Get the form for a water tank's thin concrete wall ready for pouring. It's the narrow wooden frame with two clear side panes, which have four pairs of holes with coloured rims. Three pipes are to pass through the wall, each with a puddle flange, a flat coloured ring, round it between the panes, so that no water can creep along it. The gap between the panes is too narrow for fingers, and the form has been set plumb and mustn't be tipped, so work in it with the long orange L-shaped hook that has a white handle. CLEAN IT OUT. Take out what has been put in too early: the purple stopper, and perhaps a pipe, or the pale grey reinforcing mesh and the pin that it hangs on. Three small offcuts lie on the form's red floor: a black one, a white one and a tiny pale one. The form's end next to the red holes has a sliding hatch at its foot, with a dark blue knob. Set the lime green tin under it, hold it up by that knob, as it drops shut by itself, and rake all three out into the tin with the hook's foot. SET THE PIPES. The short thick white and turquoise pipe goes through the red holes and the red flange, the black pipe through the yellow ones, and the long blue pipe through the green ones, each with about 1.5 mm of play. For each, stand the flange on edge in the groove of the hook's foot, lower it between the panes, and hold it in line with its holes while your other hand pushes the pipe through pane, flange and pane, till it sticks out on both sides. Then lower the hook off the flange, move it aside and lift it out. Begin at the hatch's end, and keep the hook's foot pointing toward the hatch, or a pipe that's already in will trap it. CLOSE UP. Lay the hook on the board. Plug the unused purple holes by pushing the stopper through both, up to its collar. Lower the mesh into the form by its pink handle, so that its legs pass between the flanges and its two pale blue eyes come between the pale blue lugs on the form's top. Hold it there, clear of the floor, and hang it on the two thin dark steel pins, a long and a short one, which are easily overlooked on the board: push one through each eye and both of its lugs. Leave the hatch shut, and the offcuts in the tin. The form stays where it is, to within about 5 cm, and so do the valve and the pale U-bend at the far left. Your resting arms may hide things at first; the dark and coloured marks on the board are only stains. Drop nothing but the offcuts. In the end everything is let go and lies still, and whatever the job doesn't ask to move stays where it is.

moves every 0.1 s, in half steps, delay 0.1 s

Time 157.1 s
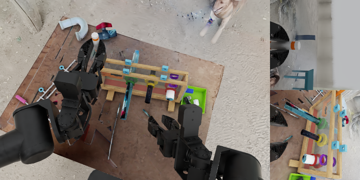C567 R517679300472570566596524516033e599625203 L471637346518503598598500482018e382633248

R522532462510492491500 L500428502
R518534463506494492500 L500432502
R516536461505492495500 L500432500
R520538464509492494500 L500428500
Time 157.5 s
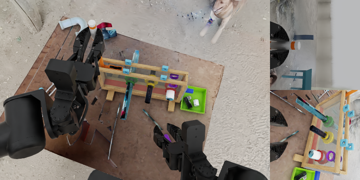C567 R521684294472566570596517522033e602622195 L471625346518503598598500482018e381631252

R520540464504494493500 L500430502
R522548460504492493500 L485478489488500501490e478466520
R530550460510490491500 L468528477470500505490e461450507
R535562449507492488500 L463542472465500508490
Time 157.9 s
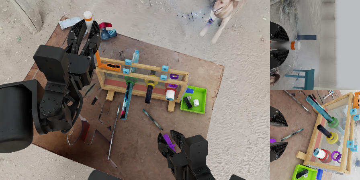C567 R525690289471562573595510529033e603620188 L469619344518511598598499482018e379627256

R531562448508492490500 L461544472465500508490
R523550458506492492500 L465546475467500508490
R522544464503494493500 L471552480467500510490
R510522481 L476558483467500510490
